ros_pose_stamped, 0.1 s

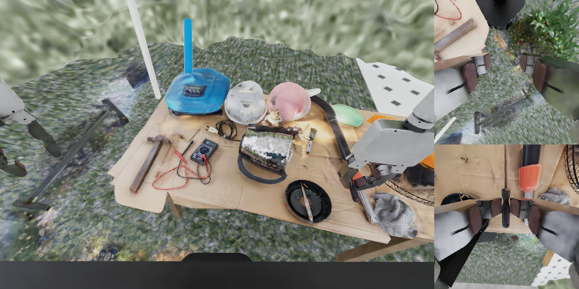R 377 -471 777, -2 0 -100, -19 -98 1, 19. L 390 545 898, -14 -16 -98, -72 69 -1, 83. Base. Head 0 50. Camera 62 -2 1373, 64 0 -77, 0 -100 0
right_pose: {position: {x: 0.3773, y: -0.4712, z: 0.7767}, orientation: {x: 0.995, y: -0.096, z: -0.011, w: 0.003}}
right_gripper: {position: 0.0193}
left_pose: {position: {x: 0.3904, y: 0.5452, z: 0.8982}, orientation: {x: 0.390, y: -0.915, z: 0.046, w: 0.095}}
left_gripper: {position: 0.0829}
base: {forward: 0.0000, left: 0.0000, turn_left: 0.000}
head: {pan: 0.001, tilt: 0.874}

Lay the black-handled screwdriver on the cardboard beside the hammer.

right_pose: {position: {x: 0.3817, y: -0.4636, z: 0.7946}, orientation: {x: 0.995, y: -0.098, z: -0.009, w: -0.003}}
right_gripper: {position: 0.0185}
left_pose: {position: {x: 0.3905, y: 0.5453, z: 0.8982}, orientation: {x: 0.389, y: -0.915, z: 0.046, w: 0.095}}
left_gripper: {position: 0.0825}
head: {pan: 0.002, tilt: 0.874}
